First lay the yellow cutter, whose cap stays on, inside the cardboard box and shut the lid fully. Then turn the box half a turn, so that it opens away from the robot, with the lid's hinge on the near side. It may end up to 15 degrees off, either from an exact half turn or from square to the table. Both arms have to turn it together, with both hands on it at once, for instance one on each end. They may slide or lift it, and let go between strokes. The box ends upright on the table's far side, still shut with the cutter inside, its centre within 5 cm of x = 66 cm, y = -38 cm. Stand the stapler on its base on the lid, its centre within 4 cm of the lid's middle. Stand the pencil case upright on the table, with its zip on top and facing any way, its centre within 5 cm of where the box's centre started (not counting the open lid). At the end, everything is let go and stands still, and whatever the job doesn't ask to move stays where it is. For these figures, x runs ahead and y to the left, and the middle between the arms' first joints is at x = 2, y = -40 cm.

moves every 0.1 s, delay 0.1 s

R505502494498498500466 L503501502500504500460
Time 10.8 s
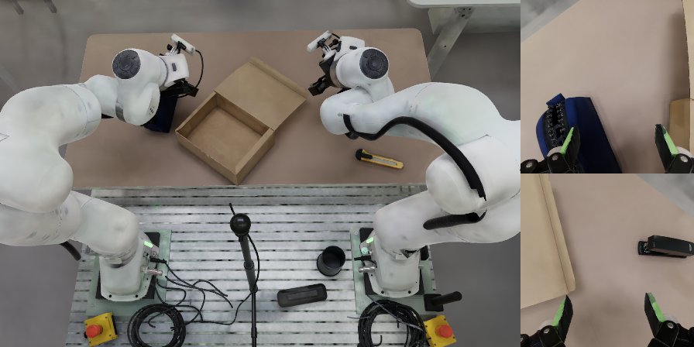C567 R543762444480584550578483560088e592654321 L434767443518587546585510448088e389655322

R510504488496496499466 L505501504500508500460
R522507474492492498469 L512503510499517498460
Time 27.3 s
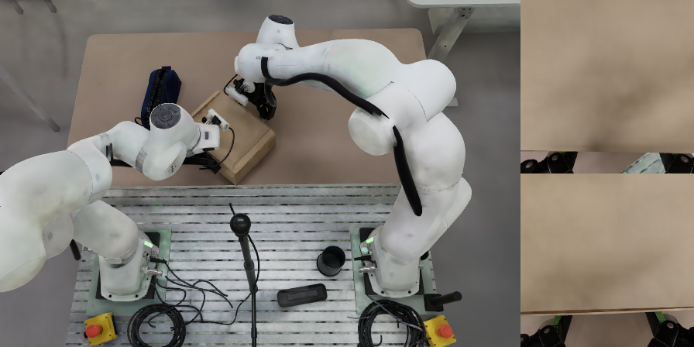C567 R484785422471590468426500568088e564667358 L451786385511599512574500433088e384659299

R513500493503521497500 L497498530506521493500
R514500491504522496500 L498499531507523491500
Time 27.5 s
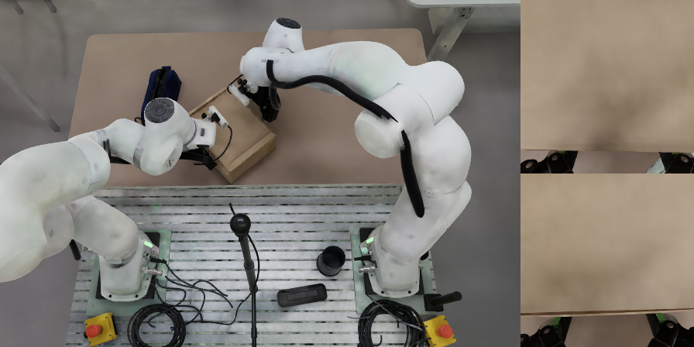C567 R488785422468591473437501577088e567664355 L450786390515598513564500423088e384658302

R512500491504523495500 L499499533505524490500
R511500491503523495500 L500499532504524491500
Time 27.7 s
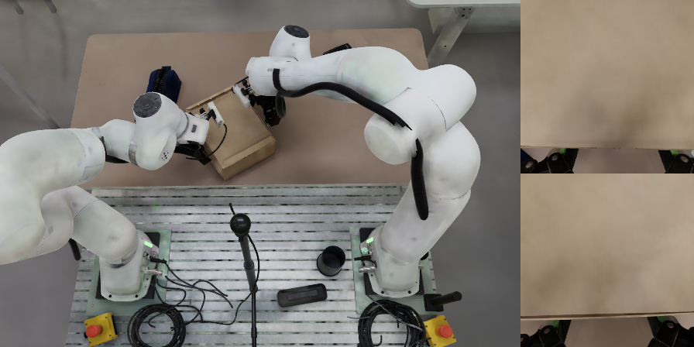C567 R491785421467593481451500587088e570662350 L449786396524596514549500413088e382657309

R510500492501523497500 L503497534502524494500e503496538
R509500491501523500500 L505498533501524497500e512497536
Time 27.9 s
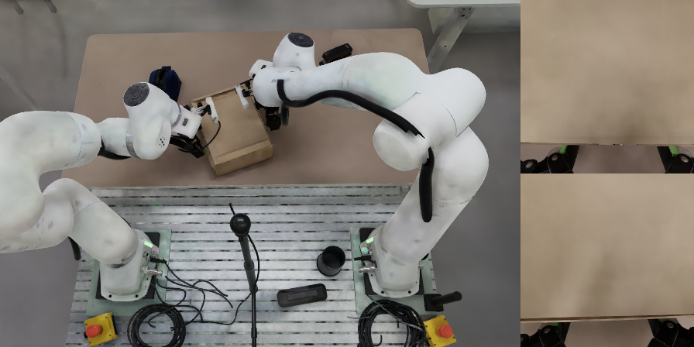C567 R494785419468594488467501594088e573660347 L448786403531594511532500405088e381656317

R506499491501524500500 L507498533499524500500
R504499491501524500500 L507498534499524500500
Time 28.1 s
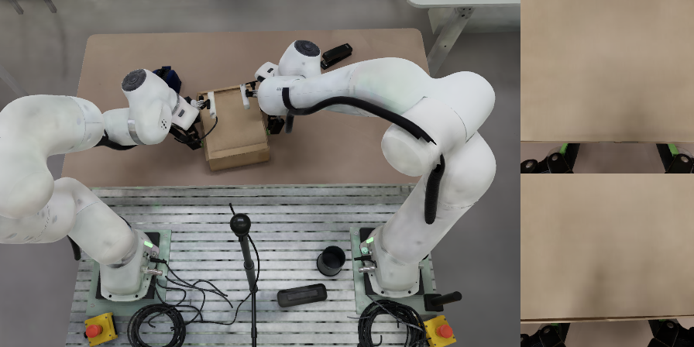C567 R497785418467594494485501599088e575658344 L449786410533594505515500401088e384655324

R501499491501523500500 L509499532499524500500
R501499492501523500500 L511499533500523499500
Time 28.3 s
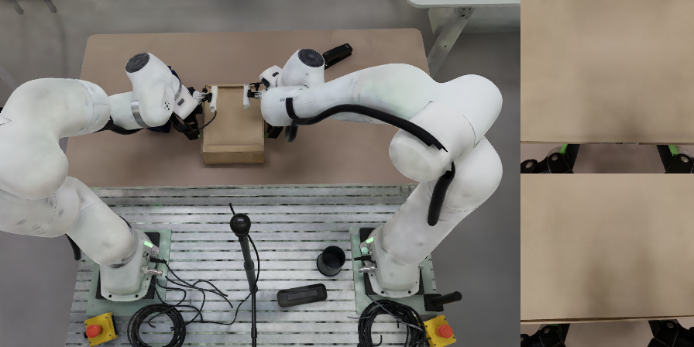C567 R498786416466594500503501600088e578657341 L449786417533594499497500400088e388656331

R499498493501523500500 L514499532500524499500
R498498493501524500500 L514499531499524499500
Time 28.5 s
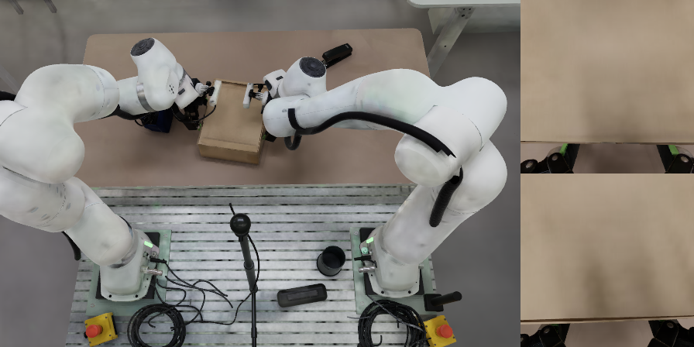C567 R499786414467594506520501598088e579657339 L451786424532594494479500402088e394657338

R496498495501524500500 L516498530498524499500
R495499495501523500500 L518499530499524499500
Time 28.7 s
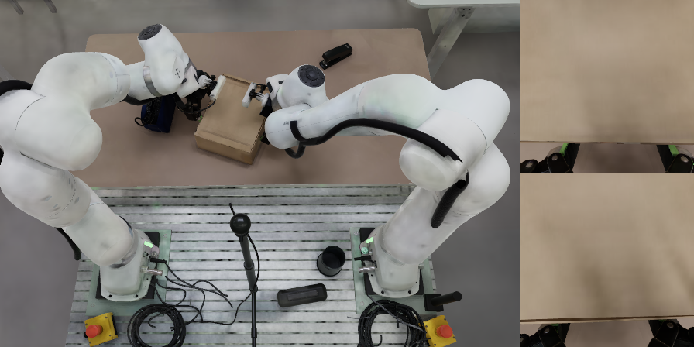C567 R499785412469594512538501593088e580656337 L454786430531594487462500408088e400659345

R494498497501523500500 L519499529499524499500
R492498498501524500500 L520499528499523500500
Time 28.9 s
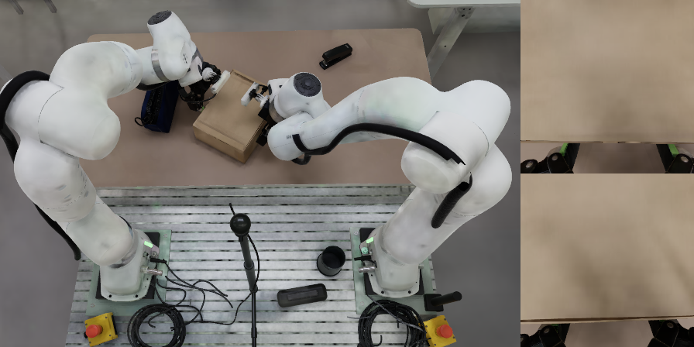C567 R498786411472594517554501584088e580656336 L457786437528594482446500416088e406662351

R490498500501524500500 L521499526499524500500
R490498501501522500500 L522499526499524500500
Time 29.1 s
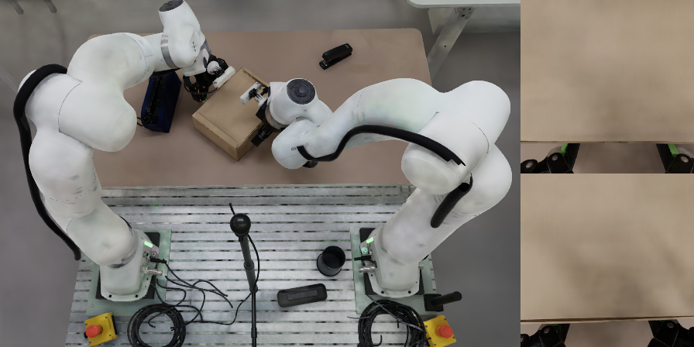C567 R497785410475594522567501574088e580656336 L461786443525594477432500427088e411666358

R492499502501515500500 L514499514499513500500
R490499504501516499500 L514499513499513500500
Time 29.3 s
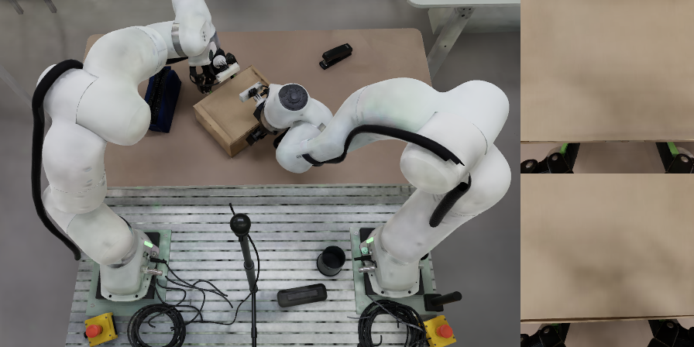C567 R496785410478594525577501564088e579656336 L465786448521594473422500438088e416670363

R489500504500521500500 L517498516500521499500
R485499506501524499500 L525500521498525501500
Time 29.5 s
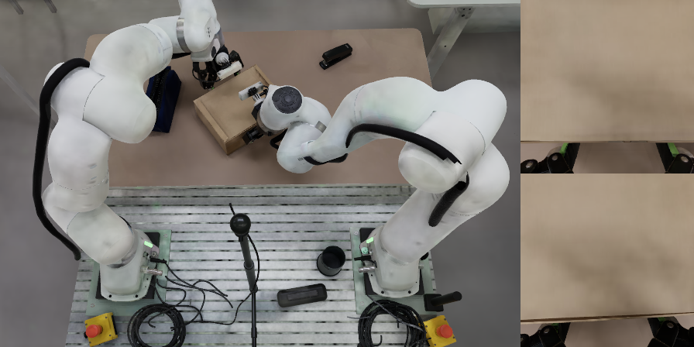C567 R494785410482594528585501553088e578656337 L468785450518594472415501447088e418673366

R485499508501524500500 L526501522499524501500
R484499510501524499500 L526499518499523500500
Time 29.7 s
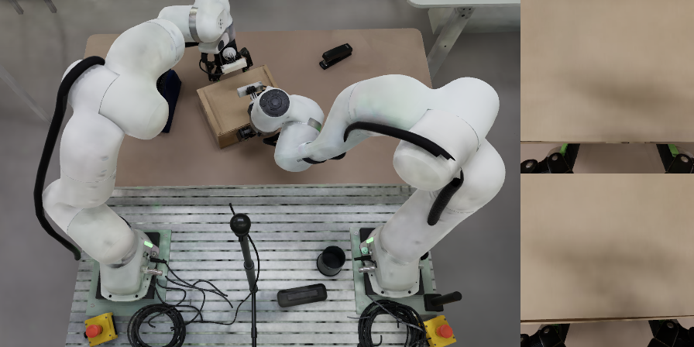C567 R492785410488594530593501536088e576657339 L473786455512594469407500464088e422679372

R484499511501523499500 L524497516499523500500
R486499512501521499500 L522498513498521501500
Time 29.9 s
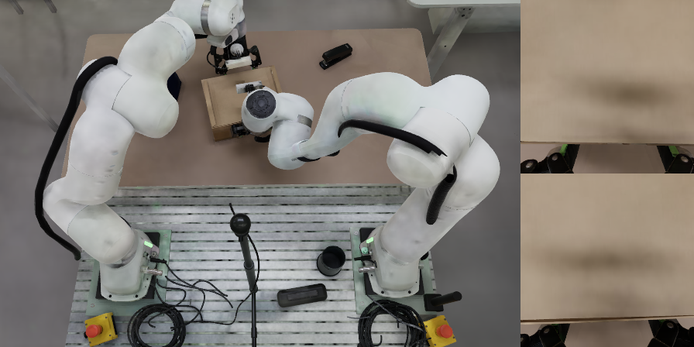C567 R489785412494595532598500519088e573658341 L479786459507594468402500481088e426686376

R488499512501518500500 L520499510499519501500e505532522
R492500510501512500500 L513498506499513500500e499522517
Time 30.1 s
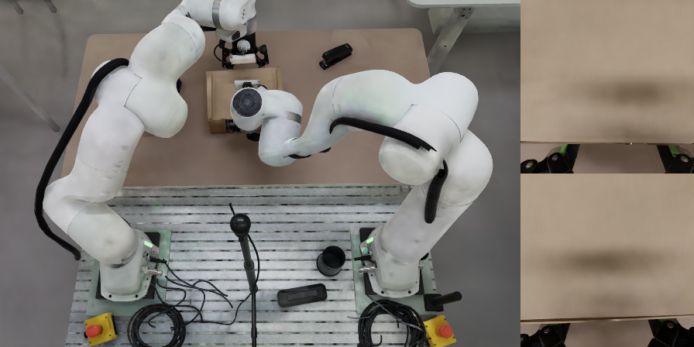C567 R486785413499594533600500504088e570659343 L484786461501594467400500496088e429692380

R494500509501507499500 L507498503499507500500
R497500504501503500500 L502496507501502500500
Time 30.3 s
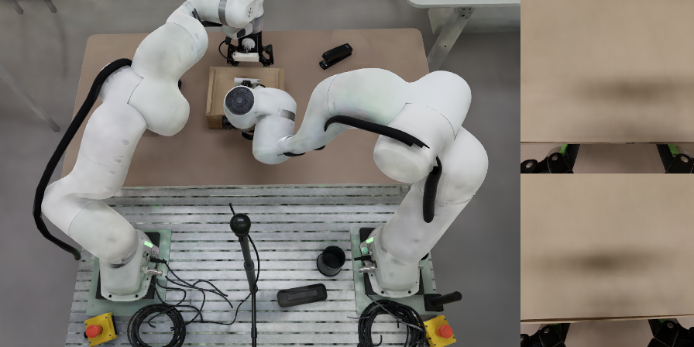C567 R485785415502594533600500496088e569660344 L486786463498594467400500504088e429697383

R499500501 L502495512503500501500
L495477514508497500500
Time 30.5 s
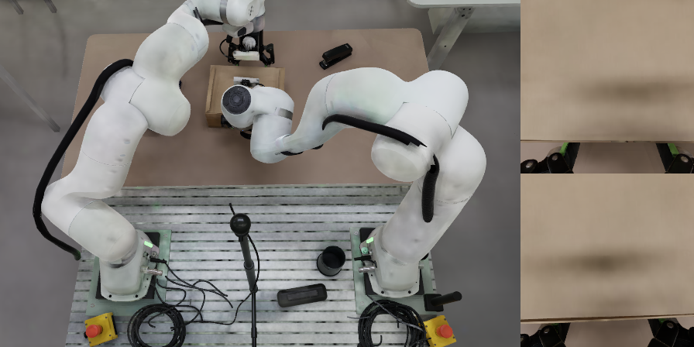C567 R484785415502594533600499495088e568661345 L487785464498595468400500506088e429698384

L489461512513496500500e482462483
L480446502515491501500e473440467
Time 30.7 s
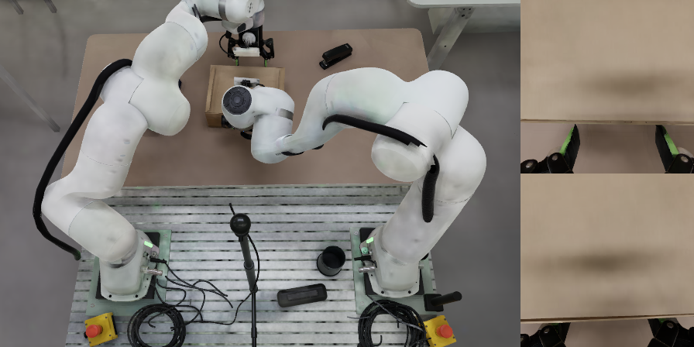C567 R484785415502594533600499495088e568661345 L486780468499597474400500503088e427694382

L475446494514486501500
L470468489510478501500
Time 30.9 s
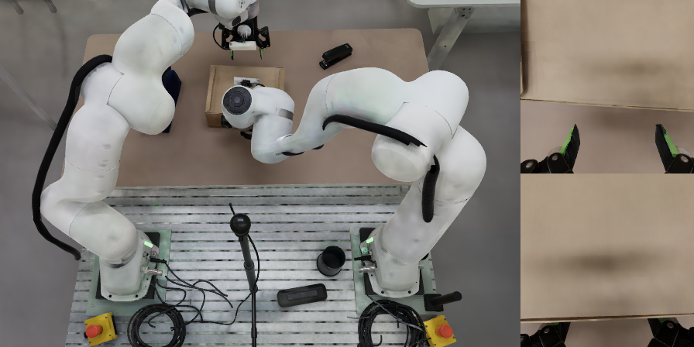C567 R484785415502594533600500495088e568661345 L482768469500599485400499494088e422683376

L470484486506471501500
R500500504 L471496484503470501500
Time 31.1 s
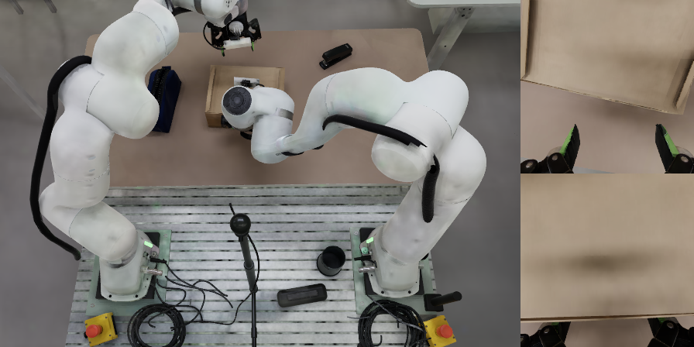C567 R484785415502594534600500495088e568661345 L475761467502600491403499475088e417674368

R500500509 L472495485503470501500
R501500522 L472495483502470501500
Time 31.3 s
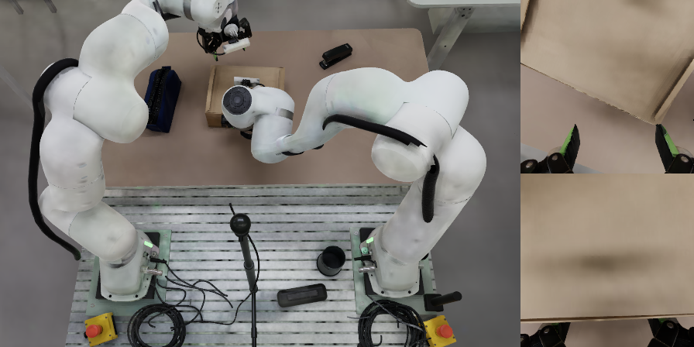C567 R484785416502594534600500494088e568661345 L469760464503600493411499454088e413669363

R502501531 L472496483502470501500
R503501540 L470496484502470501500
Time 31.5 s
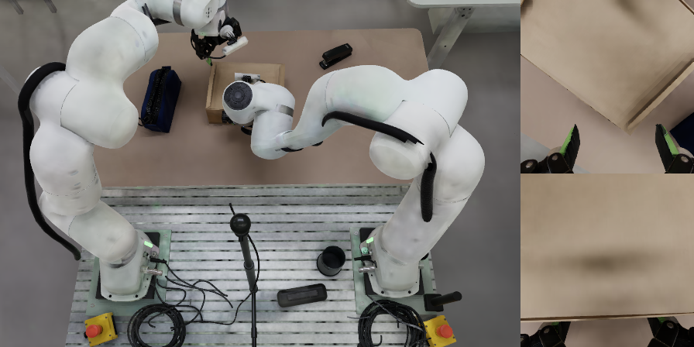C567 R485785421502594534600500494088e567661346 L463759461503600495425499434088e410665358

R502501542 L470496484502470502500
R502500544499501500500 L472495483501470502500
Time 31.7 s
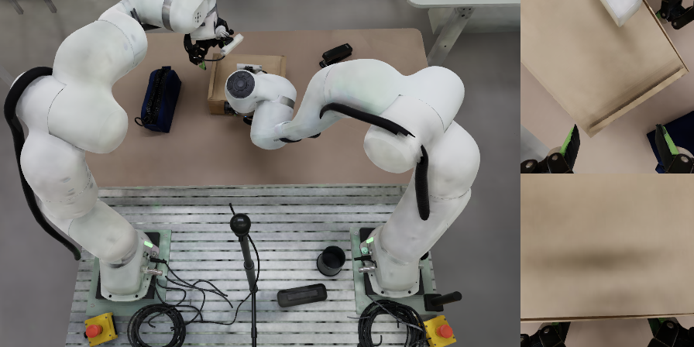C567 R486785429502594534600500494088e566663350 L456759458503600497442499419088e406662353

R502501544 L472495484501470502500
R502501543 L471495485502470502500
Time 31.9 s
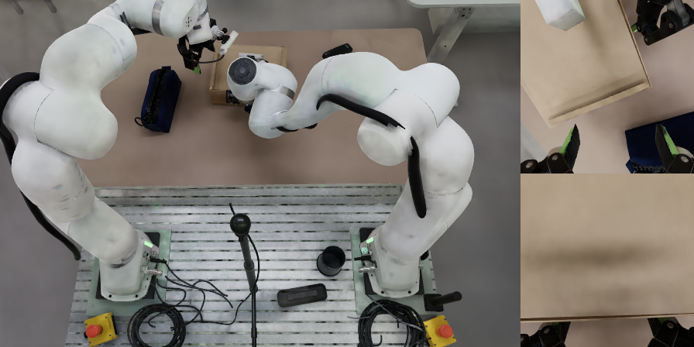C567 R487785439502594534600500493088e565665354 L450757455503600497462499407088e402660349

R502501543 L471495484502471502500
R502501538 L473496485501473502500
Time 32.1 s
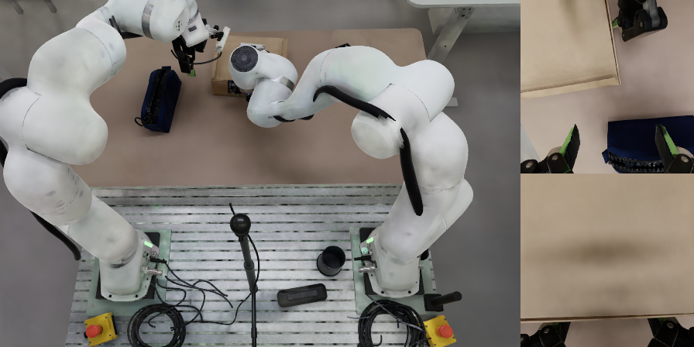C567 R488785448502594534600500493088e563667358 L444756452502600499485499401088e399658345

R502501534 L474496486500474501500
R500500522 L482497491500481501500
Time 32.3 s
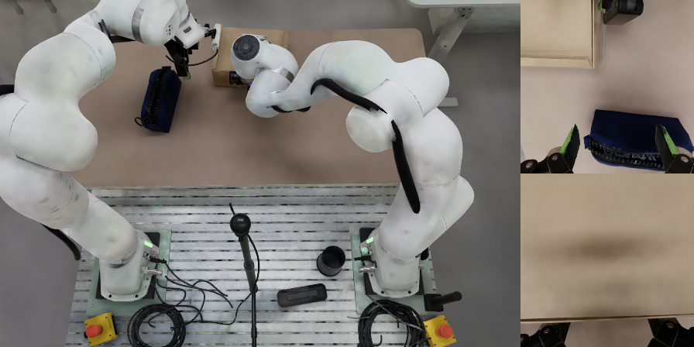C567 R489785456502594534600500493088e562670362 L438756449501600499506499400088e396657341

R500500514 L488497493500489501500
R501497497 L496499497500495501500
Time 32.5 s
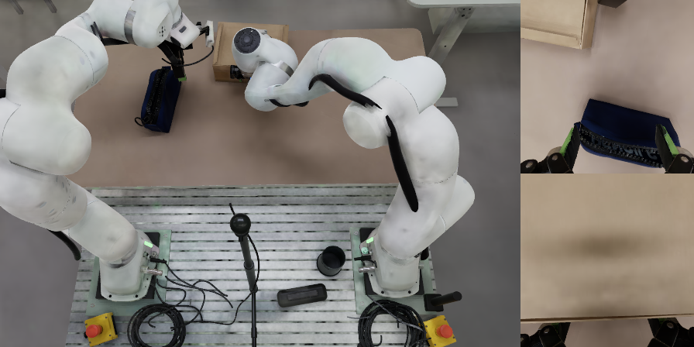C567 R490785460503594534600500493088e562671364 L434755448501600499518499402088e394657339

R503495487 L498500499
R503495487
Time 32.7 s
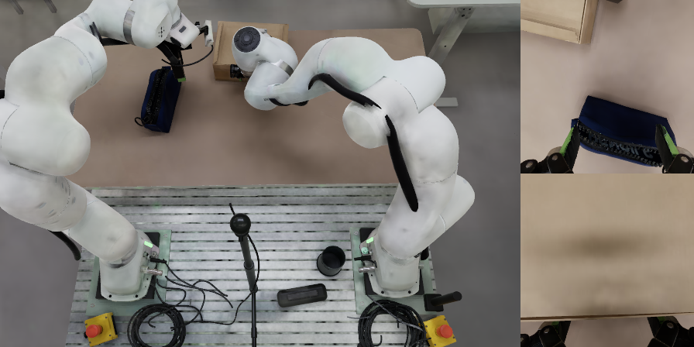C567 R490785459503594534600500494088e562671363 L434755447500600499520499402088e393657339

R501498495
R500502501
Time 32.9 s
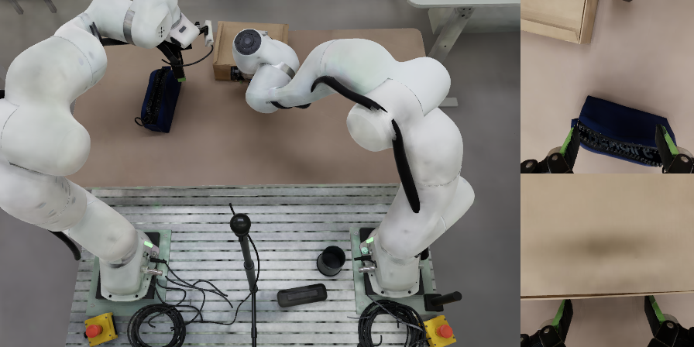C567 R490783457502594534600500494088e563669361 L434755447500600499520499402088e393657339

R500502501
hold
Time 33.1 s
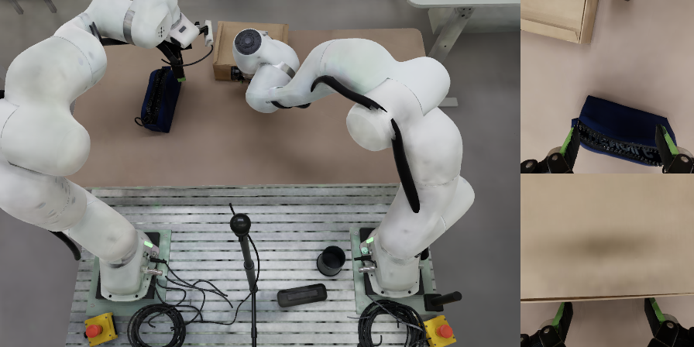C567 R491784457503594533600500493088e563669362 L434755447500600499520499402088e393657339

hold
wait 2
R502496495500496500476 L498500499501498500500
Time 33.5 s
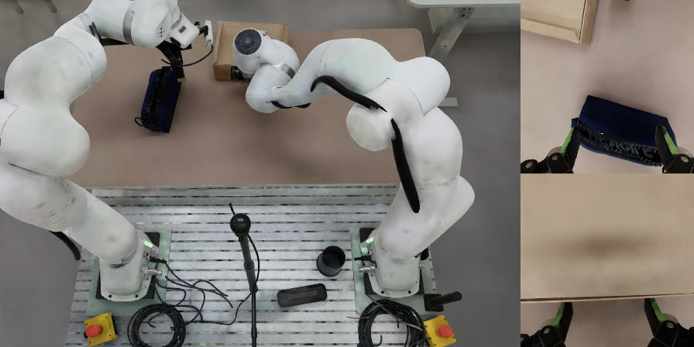C567 R491784457503594533600500493088e563669362 L434755447500600499520499402088e393657339

R504491490500492500476 L497501498501495500500
R509476482499483500478 L493503497500490500500
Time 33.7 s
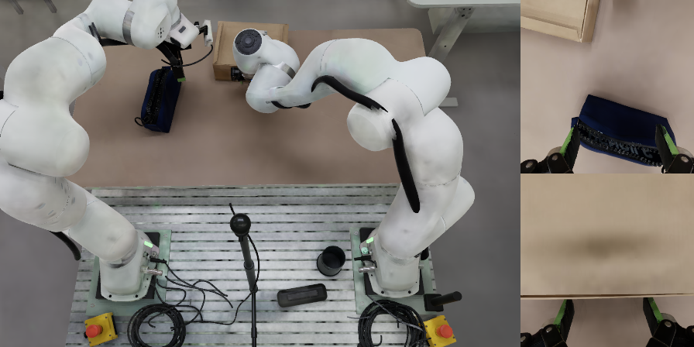C567 R491783456502594533600499498080e564668361 L433755447500600500523500403088e393656338

R512465478498475500488 L491504497500486500500
R513457488497471500500 L488505496500482500500
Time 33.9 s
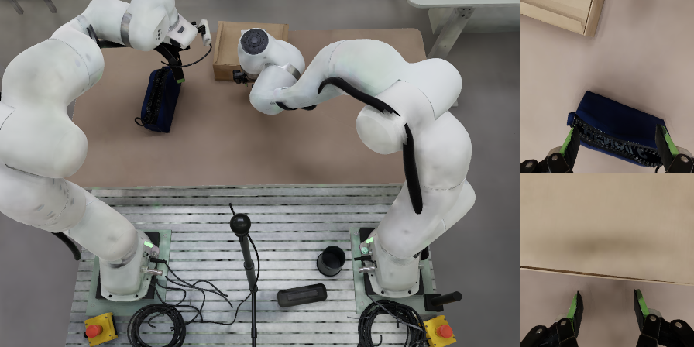C567 R492777453497594533599499513064e568665357 L431756446500600500531500405088e392656337

R512458498497469500500 L487505495500479500500
R519473510497471500500 L485505494500478500500
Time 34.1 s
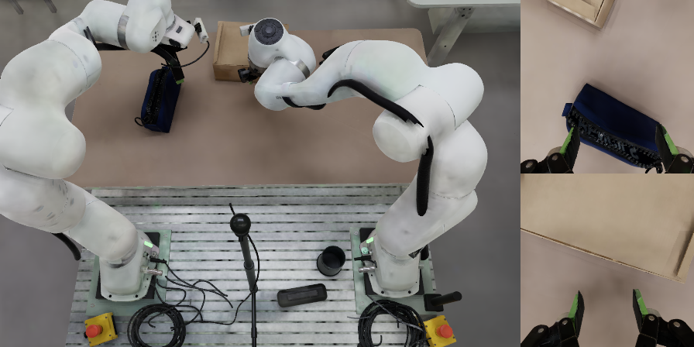C567 R495768451490595530594499535063e574661351 L429757445500600500545500411088e392656337

R517489509498482500500 L491503497500488500500
R523494512498482500500 L491503497500488500500
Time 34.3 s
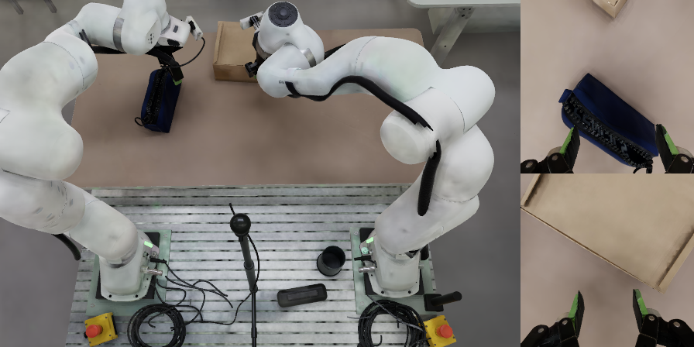C567 R499763453485595526586499551063e576660350 L426758445500600500557500418088e391656336

R512496507499485500500 L495502499500490500500
R525495515498483500500 L491504497500487500500
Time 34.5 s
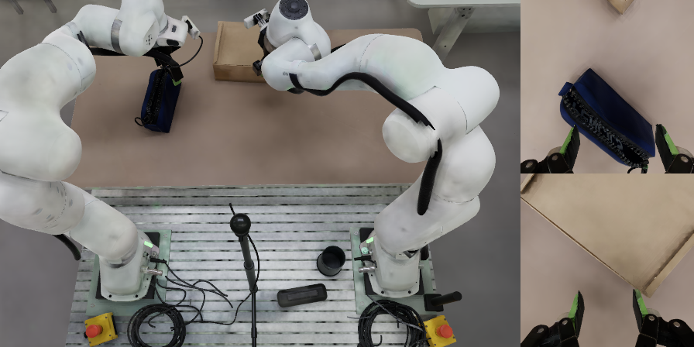C567 R503762455482596523579499562063e578659350 L424758444500600500564500423088e390656335

R518499510500486499500 L495502497500490500500
R528499517498482500500 L490503496500487500500
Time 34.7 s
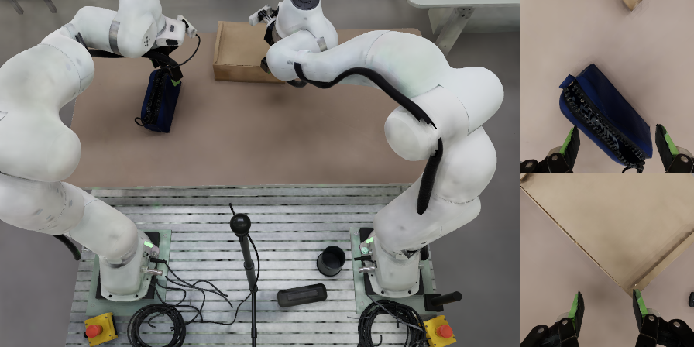C567 R507761458480596521571499571063e579659350 L423759444500600500571500429088e390656334

R536499523499472499500 L488504496500480500500
R549499531498469499500 L484506495500478500500
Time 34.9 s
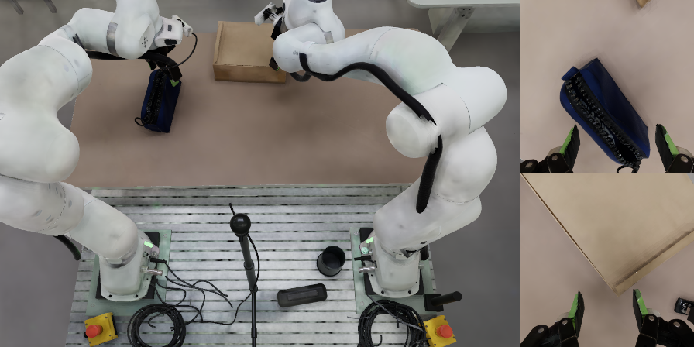C567 R513761461478596517558499581063e580660352 L420760443500600499579499439088e389656334

R549500532498468499500 L485506495500478500500
R542501527498468499500 L486505495500478500500
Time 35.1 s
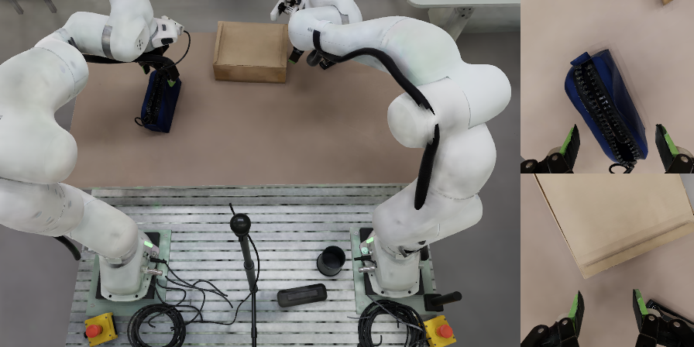C567 R525761468476597510537499593063e582661356 L417761442500600499588499453088e388656333

R542503528499469499500 L488504495500481500500
R544506528500470498500 L490504496500484500500
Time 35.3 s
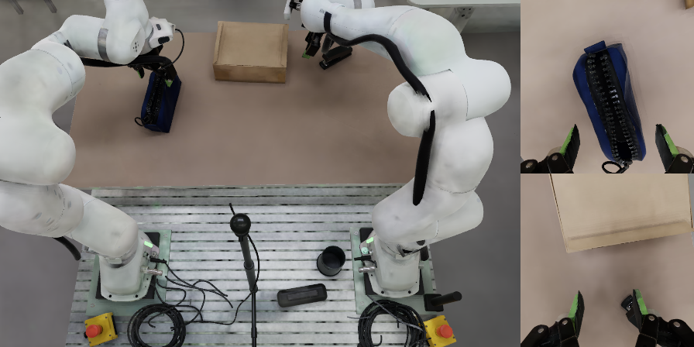C567 R534762473475597504514500599063e584663361 L414762441501600499595499468088e388656332

R542512527500470498500 L494503497500490500500
R540516527500469498500 L496502499500494501500
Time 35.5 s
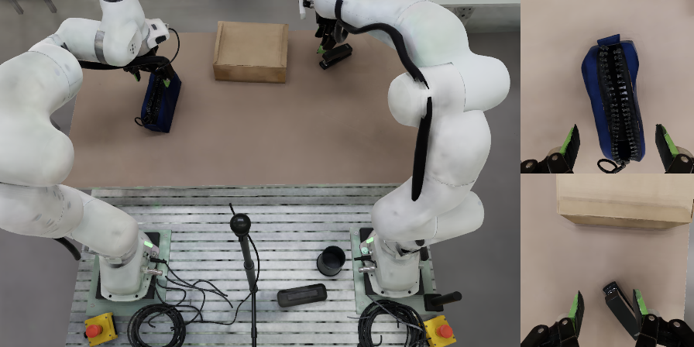C567 R544763479476597498490499600063e586666367 L412763440501600499598499478088e387655331

R538521525500471498500 L499500500500497500500
R535523523500473498500
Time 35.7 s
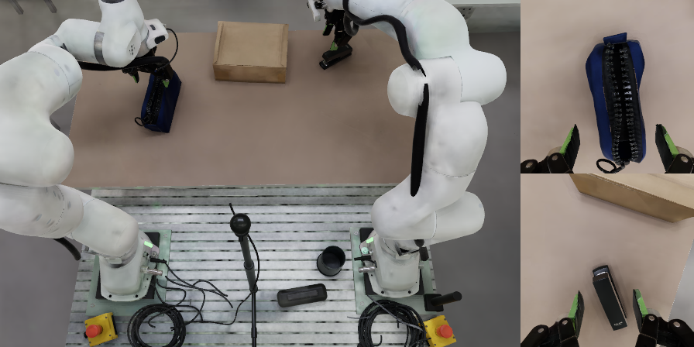C567 R553767484478597493468499595063e588670374 L411763440500600499598500482088e387655331

R522517515500481498500
R513510509500488499500
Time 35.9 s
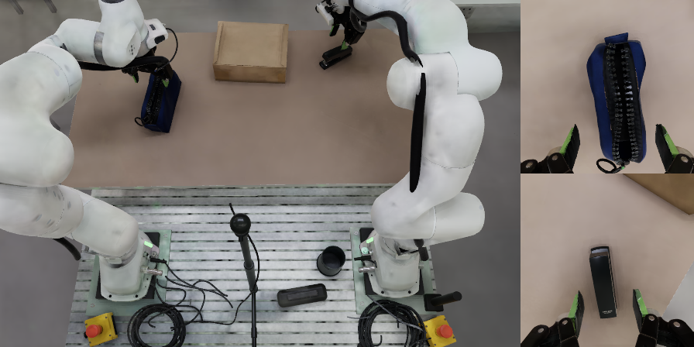C567 R560773488481598490451500587063e589675379 L411763440500600500598500482088e387655331

R504502503500494499500
R502500500
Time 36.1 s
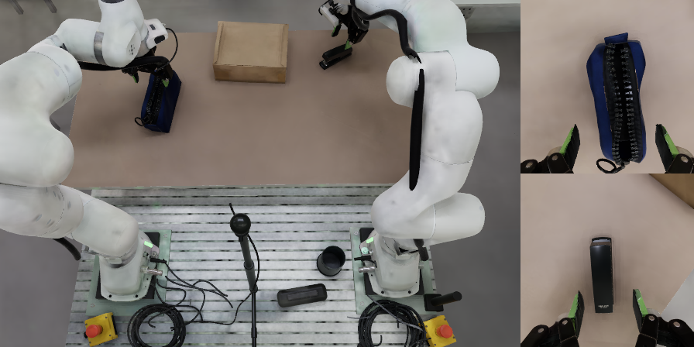C567 R562774489482598488445500583063e590677382 L411763440500600499598500482088e387655331

hold
hold
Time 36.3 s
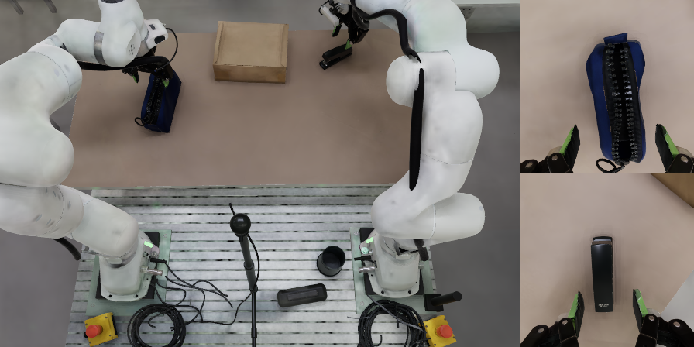C567 R562774489482598488444500583063e590677382 L411763440500600499598499482088e387655331

hold
R499505497 L501508498500499500500
R496510493500501500500 L502515496500498500500
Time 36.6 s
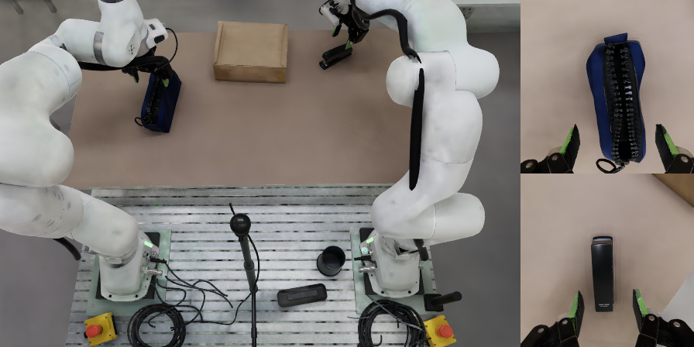C567 R562774489483598488444500583063e590677382 L411763440501600499598499482088e387655331

R495516492 L502523497
R494517491501502500500 L502524499
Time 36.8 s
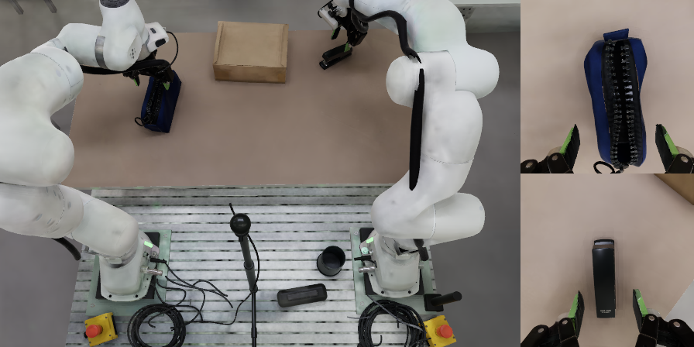C567 R561777488483598488445501583063e590677382 L411767439501600499599499483088e388656331

R495517494 L501524501
R496516496 L500524501
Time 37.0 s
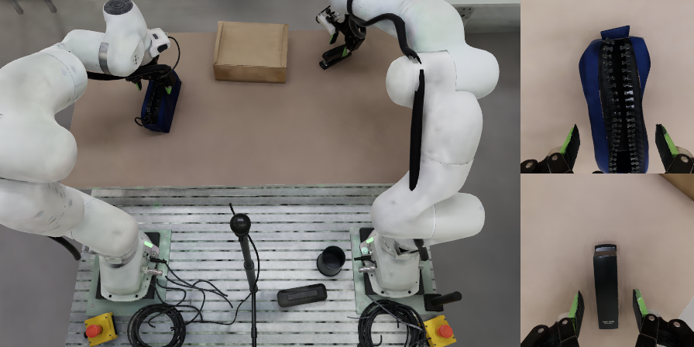C567 R560781486483598488446500584063e589676381 L412772439501600499599499484088e389656333

R498514499 L500521501
R498512499 L500518501
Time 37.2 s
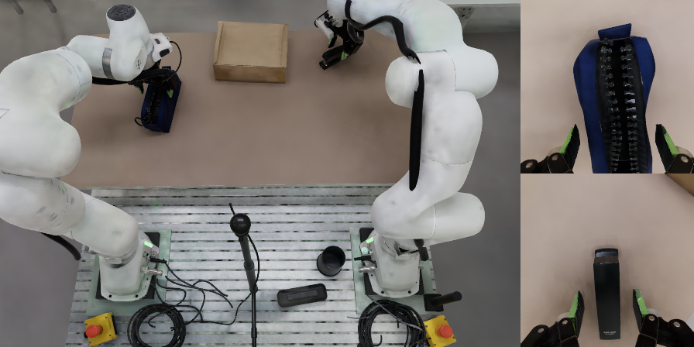C567 R559784485483598488446500584063e589677382 L412777439501600499599499484088e390656336

R498507500500500500460 L500509501501500500460
R499502500500500500460 L500504500501500500460
